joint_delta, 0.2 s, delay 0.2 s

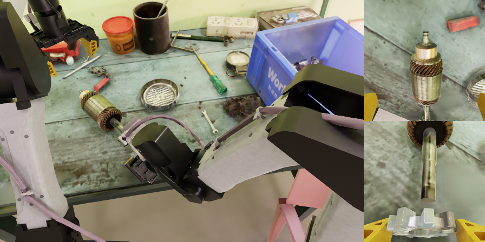R joints 62 101 37 27 16 -1, 236 117 39, 60 54 -59, 75 -64 18, 56. L joints 10 129 134 -97 1 -37, 414 302 165, -2 -1 -100, 73 -68 -1, 94. Camera -79 2 561, 62 4 -79, 3 -100 -2

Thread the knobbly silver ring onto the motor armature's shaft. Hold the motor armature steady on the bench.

R497514505509498498459 L500501500500500500501
